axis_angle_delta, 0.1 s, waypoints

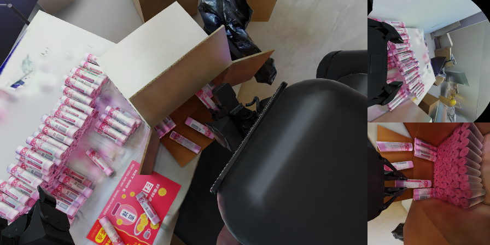R 198 -183 83, 55 -17 -82, -29 -96 0, 19. L 468 320 277, 79 -24 -57, -30 -95 -1, 105. Camera 171 50 946, 10 -16 -98, -84 -55 0

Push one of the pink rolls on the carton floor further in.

right position: 1.3 -0.4 -2.7; rotation: 0.62 -0.12 0.78 0.1; gripper: 0.6
